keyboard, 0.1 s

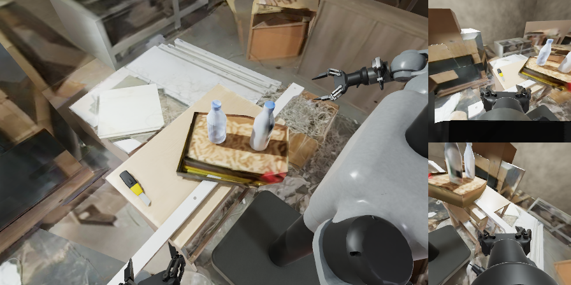R 417 697 732, -78 58 23, 1 -36 93, 89. L -148 598 93, -34 58 74, 91 1 41, 89. Camera 802, 0 83 55, 100 0 0

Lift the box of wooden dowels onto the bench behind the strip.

R> a5 r3 s12 k1 e1 j2
